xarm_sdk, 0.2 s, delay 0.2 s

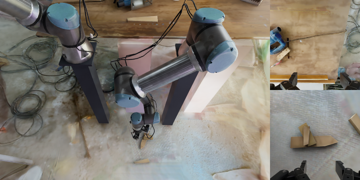R -177 -31 -714, -3 -7 -100, -93 37 0, 63. L 375 350 406, 45 0 -89, 0 100 0, 88. Camera -616 -16 607, 55 2 -84, 3 -100 0
right.set_servo_cartesian([-176.7, -31.2, -714.1, -179.9, -4.5, -111.6])
right.set_gripper_position(609)
left.set_servo_cartesian([374.6, 350.2, 406.1, 179.8, 27.0, -180.0])
left.set_gripper_position(850)

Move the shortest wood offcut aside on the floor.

right.set_servo_cartesian([-163.3, -110.8, -761.1, -179.7, -5.1, -113.8])
right.set_gripper_position(604)
